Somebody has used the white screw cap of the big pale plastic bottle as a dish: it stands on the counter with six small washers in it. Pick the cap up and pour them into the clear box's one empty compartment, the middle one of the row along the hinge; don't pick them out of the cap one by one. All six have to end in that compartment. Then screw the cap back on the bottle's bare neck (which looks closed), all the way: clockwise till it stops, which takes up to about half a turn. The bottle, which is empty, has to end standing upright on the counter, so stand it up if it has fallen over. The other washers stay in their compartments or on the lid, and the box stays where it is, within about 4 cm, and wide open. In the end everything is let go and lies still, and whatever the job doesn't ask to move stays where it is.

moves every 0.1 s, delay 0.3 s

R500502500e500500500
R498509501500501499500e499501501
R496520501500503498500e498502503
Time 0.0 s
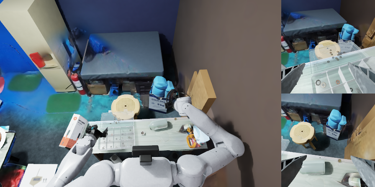C556 R548753401493583556599499515082e610726317 L423783373518558580597501477083e388721251

R492529500500503497500e496504505
R489535499500503497500e495505506
R486540498501503496500e494505508
R483544496503502495500e493506508
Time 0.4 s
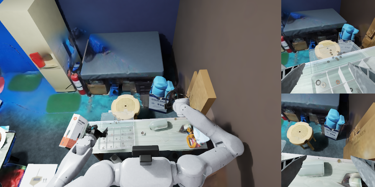C556 R548760402497582557599496511082e609727318 L423783373518558580597501477083e388721251

R479545494504500496500e493507508
R476546490505498497500e493507508
R473545487507496497500e492507508
R468543483509493498500e492507509
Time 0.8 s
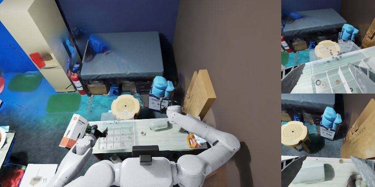C556 R543776401505579561599489506082e606729320 L423783373518558580597501477083e388721251

R464540478509490500500e492506509
R462536472509487501500e492506508
R460531468509486503500e492506507
R459527463508485505500e492506507
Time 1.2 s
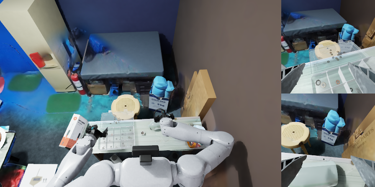C556 R531793396501569572598486511082e603732323 L423783373518558580597501477083e388721251

R459522459507483506500e493505507
R462518456505483507500e494504506
R467514457503485507500e494503506
R472509460503486507500e495503505
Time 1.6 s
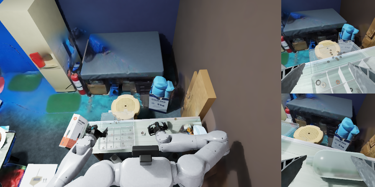C556 R516803382481558579595490530082e601734326 L423783373518558580597501477083e388721251

R477506465502488506500e496502504
R484505472501491504500e497502503
R490502483500495503500e498501502
R495500492e499500501
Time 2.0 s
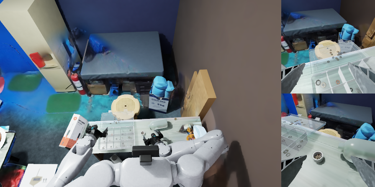C556 R505807366460551576588498547082e599735327 L423783373518558580597501477083e388721251

R498499498
hold
hold
hold
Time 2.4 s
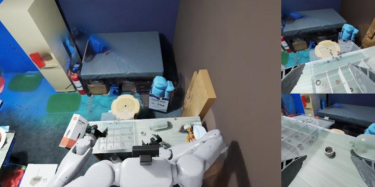C556 R503807362456550574586500551082e597736328 L423783373518558580597501477083e388721251

R497506502e495501506
R491522510498499500500e481503519
R485538522e465503533
R481537535e453501539
R480527539503498499500e453498535
R484512531504499499500e466497523
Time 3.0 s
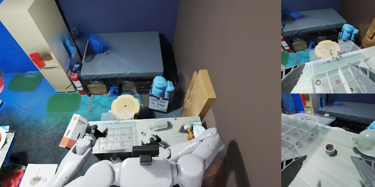C556 R501816366456552573586502550082e591736333 L423783373518558580597501477083e388721251

R490503514503499500500e483499510
R496501503
hold
hold
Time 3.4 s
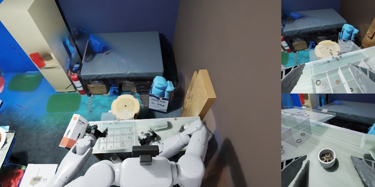C556 R495823377456550574586500551082e579736343 L423783373518558580597501477083e388721251

hold
R500500500500500500491
R500500500500500500491
R500500500500500500482
R500500500500500500482
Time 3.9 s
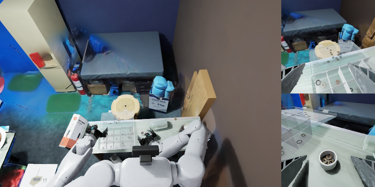C556 R495823377455550574586500551079e578736343 L423783373518558580597501477083e388721251

R500500500500500500482
R500500500500500500482
R500500500500500500482
R500500500500500500482
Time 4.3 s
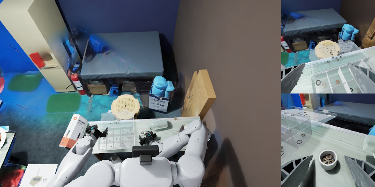C556 R495823377455550574586500551054e578736343 L423783373518558580597501477083e388721251

R500500500500500500482
R500500500500500500482
R500500500500500500482
R500500500500500500491
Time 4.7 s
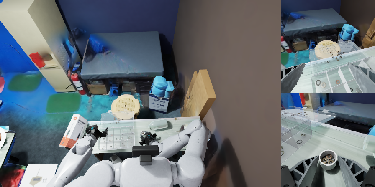C556 R495823377455550574586500551030e578736343 L423783373518558580597501477083e388721251

R500500500500500500491
R500500500500500500491
hold
R499489501
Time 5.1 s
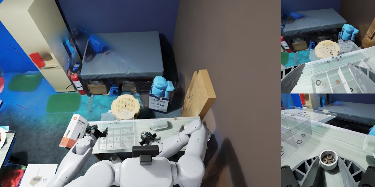C556 R495823377455550574586500551030e578735343 L423783373518558580597501477083e388721251

R498477501
R490463503501497498490
R482455504503495496490
R468457507505490494490
R459465507506485492490
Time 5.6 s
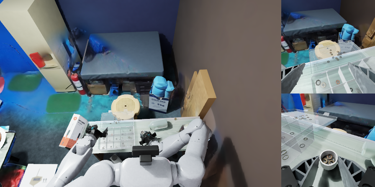C556 R493816376455551573585499553030e578731345 L423783373518558580597501477083e388721251

R454467507507483491490
R454467507507484491490
R453467507507484491490
R454468508507484491490
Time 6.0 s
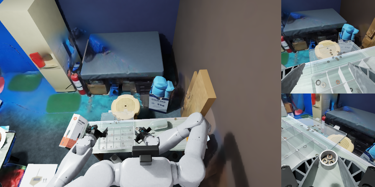C556 R480802378448551568573485566030e573721350 L423783373518558580597501477083e388721251

R463473507506487493490
R472479505505490495490
R486489503502495497490
R495495502
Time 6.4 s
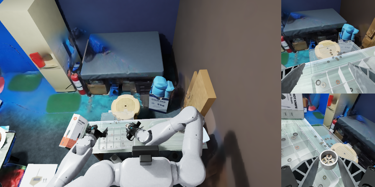C556 R463791380441553561555471578030e564712353 L423783373518558580597501477083e388721251

hold
hold
hold
R498501500502498499490
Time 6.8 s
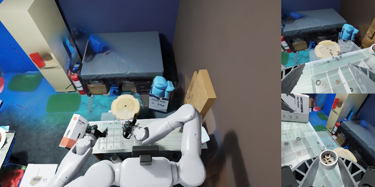C556 R459789381440553559551468580030e560708354 L423783373518558580597501477083e388721251

R497502500503495497490
R494505501505490492490
R492506503508487490490 Le505512495
R491506503509486489490 Le506514494
R492507502509486488490
R491506502509485489490
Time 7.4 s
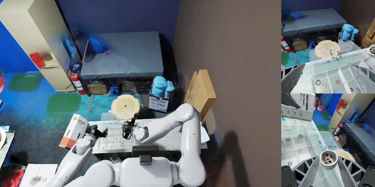C556 R457790381437554555537458583030e558705354 L423783373518558579597502477083e388722250

R491507502509485489490
R491507503509485489490
R490507503509485489490 Le504509496
R491507503509486488490 Le504509496
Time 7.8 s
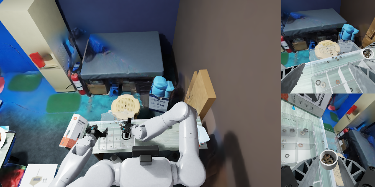C556 R453793381434558549512444582030e551701355 L423783373518558580597501477083e389725249

R491507502509486488490
R490506502509485489490
R491506503509485489490
R491506503509485489490
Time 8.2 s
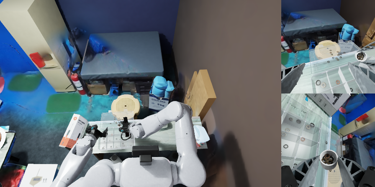C556 R449796381434562542485434574030e542696354 L422783373518558580597501477083e390726249

R490507502509485489490
R491507501510485490490
R492507501511485490490
R495508500512486491490
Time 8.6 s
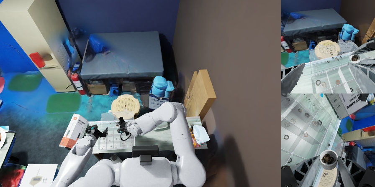C556 R446799382436567537460430559030e534693352 L423783373518558580597501477083e390727249

R496508499513486493490e492506499
R498509499514486494490e497509501
R499510498512488494490
R499510498513488494490
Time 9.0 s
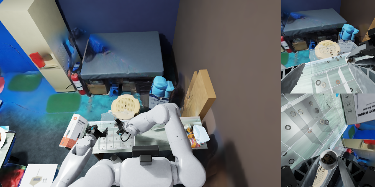C556 R443802382436568535441427535030e526692350 L423783373518558580597501477083e390727249

R497508497513486494490e494507499
R498506497514486493490e498507501
R499504498513488494490
R499503497513488495490
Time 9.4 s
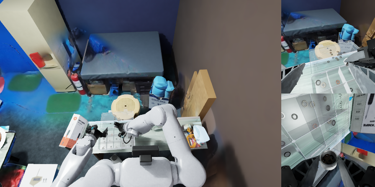C556 R443805381435566536431428508030e523694349 L423783373518558580597501477083e390727249

R499502497514487495490
R499502496515487494490e499504500
R499502496515487494490e502505502
R500502496513489495490
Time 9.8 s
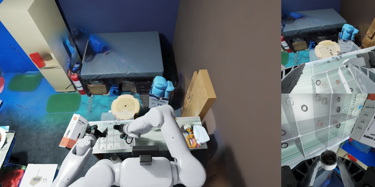C556 R442806381433563538427434481030e521695348 L423783373518558580597501477083e390727249

R501502496513489494490
R499501495514488495490e496503499
R499500496514489496490e500505501
R502502497513492497490
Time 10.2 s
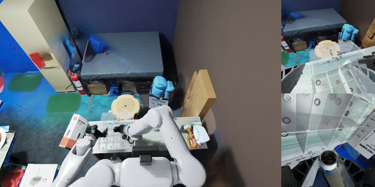C556 R442806381431560539428447455030e519696347 L423783373518558580597501477083e390727249

R502502496514491496490
R501502494514490495490 L501500500500500499469
R500501495514490496490e498504500 L502500500499501499469
R500499496514491496490e502506502 L503500501498502497482
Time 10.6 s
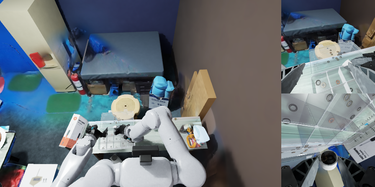C556 R441805380427554542434462435030e516697346 L423783373518558580597501477083e390727249

R502500497512493498490 L504500502498502496500
R501498496512493498490 L505499503497503495500
R501498496512494498490 L507500502496504494500
R500496495511494499490e499504500 L507499504496504494500
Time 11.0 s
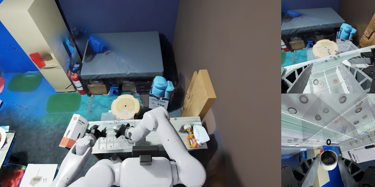C556 R441804380424548543443480421030e514698345 L424783373522559578597497475053e390727250

R502496497511495499490 L508500503495505493500
R503496498509497502490 L509499503495505493500
R502495497508498505490 L508499504495505493500
R502495496507498506490 L509500504496505492500
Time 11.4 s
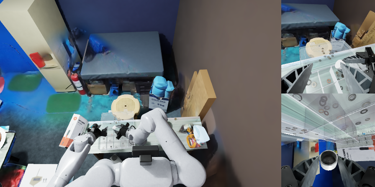C556 R441801379421541545449496414030e512700344 L428784374533561572594485469053e388726254

R503494496507499507490 L508501503495505492500e495499515
R505492502506502508490e538522518 L509501502495505492500
R506493503506502507490 L509500504495505493500
R504494502507500505490 L509501503495505493500
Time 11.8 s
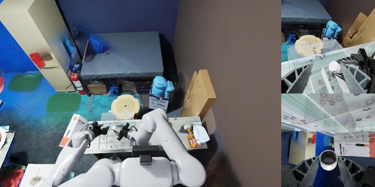C556 R440798377415528545454503411030e516704347 L431784374546561565589471464053e385725259

R503495500508499503490e512514504 L509501503495505492500
R504497500510497500490 L509502503495505492500
R505499501509495498490 L508502503495505494500
R502500500506496498490e512505503 L505501502497503496500
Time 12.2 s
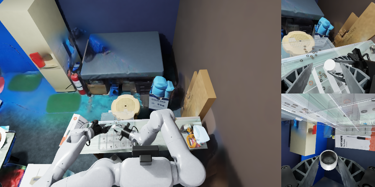C556 R441794377413516547455510411030e524710351 L435784375557559557582458461053e383722266

R502499501506495498490e519505505 L504500501497502497500
R506499503506495498490 L505501501497503496500
R506500504506494497490 L505500501497503496500
R505500502508492496490e516500504 L504501501497503497500
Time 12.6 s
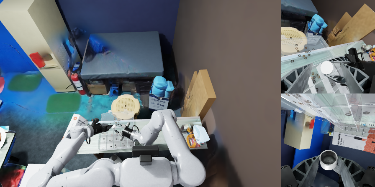C556 R442793377410513541462521410030e527711352 L438785376564557551577450459053e381718273

R505498502511491495490e520501504 L505501501497503496500
R508499505508494497490 L503501501498502497500
R505499504505496498490 L502502500
R503500502502498498490
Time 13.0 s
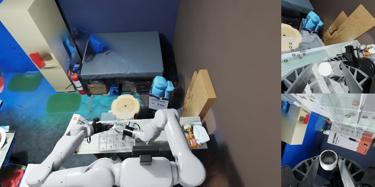C556 R444793377406514532474534410030e531711353 L440785377570555546571444458053e380715278

Re511502502
Re511504502
R502501500
R501502498
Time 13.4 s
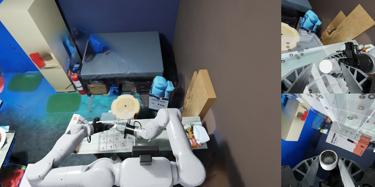C556 R444793378405514529479539410030e534711354 L441785377571554545571443458053e380713281

R500501498
hold
hold
hold
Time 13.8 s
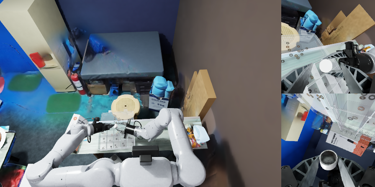C556 R445793378405514529478539410030e536712354 L441785377571554545571443458053e380713281

hold
hold
hold
L502504501e500494508
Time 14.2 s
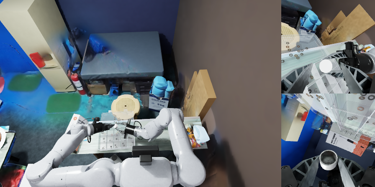C556 R445793378405514529478538410030e536712354 L441785377571554545571443458053e380712283

L509514502e501485523
L517524501e503483535
L517524497498502501500e504487532
L509514496498502501500e503495517
L501504499
hold
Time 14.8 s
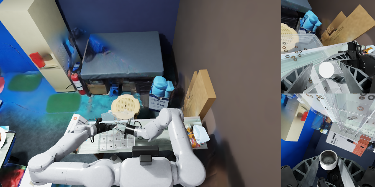C556 R445793378405514529478538410030e536712354 L446792377571554545570442458053e380708289

L499499501
L499499501
L499499502
hold
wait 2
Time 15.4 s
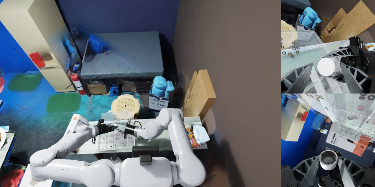C556 R445793378405514529478538410030e536712354 L446793377571555544570442458053e380707293

hold
L500500500500500500460
L500500500500500500460
L500500500500500500462
L500500500500500500471
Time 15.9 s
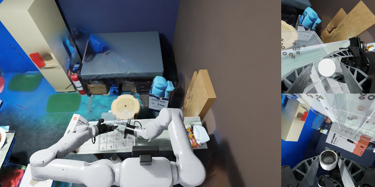C556 R445793378405514529478538410030e536712354 L446793377571555544570443458039e380707293

L500500500500500500471
L500500500500500500471
hold
hold
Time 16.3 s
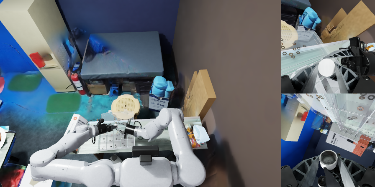C556 R445793378405514529478538410030e536712354 L446793377571555544570443458030e380707293

hold
hold
R500500500500500500517
R500500500500500500517
R500500500500500500512
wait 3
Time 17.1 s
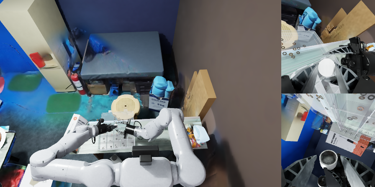C556 R445793378405514529478538410045e536712354 L446793377571555544570443458030e380707293

hold
R505496497500500500537
R510492493500500500537
R521486492501501498524e528485503
R529483492501501495505e537477502
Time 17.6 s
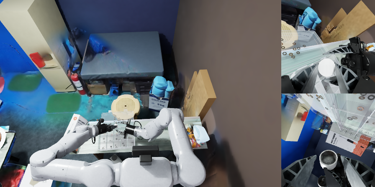C556 R445792377405514529478538410059e538710354 L446793377571555544570443458030e380707293

R522485500499503497500
R521491504500503492500
R525496503500504486500
R531497507500505483500e513461493
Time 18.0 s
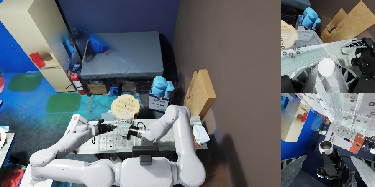C556 R454788374406519530479539410082e545704355 L446793377571555544570443458030e380707293

R530498508499504482500e511462491
R529498510499504481500
R529499510500504481500
R529500509499503481500
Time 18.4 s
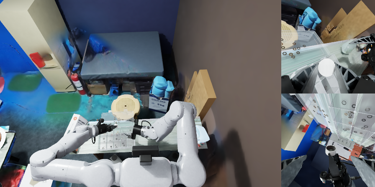C556 R464789375415540534484542411082e549691353 L446793377571555544570443458030e380707293

R528502507498502481500
R528501509499502481500
R528502509499502481500
R528502509498501480500
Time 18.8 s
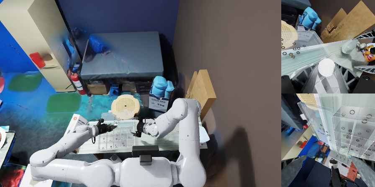C556 R476790378431563537491543410082e549678348 L446793377571555544570443458030e380707293

R528502509497501480500
R528502511497501481500
R528502511497501481500
R529503511497500481500
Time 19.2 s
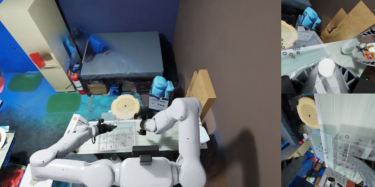C556 R488793381453581535502540408082e545670343 L446793377571555544570443458030e380707293

R528503511496500481500
R529504511495500481500
R526503511495500483500
R516501509498500489500
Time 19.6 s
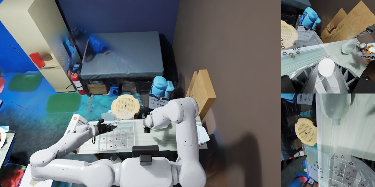C556 R500796383478593529511532406082e539666340 L446793377571555544570443458030e380707293

R513502507498499489500
R515504504495499487500
R513504506496500489500e496509505
R510504506496500489500e497511507
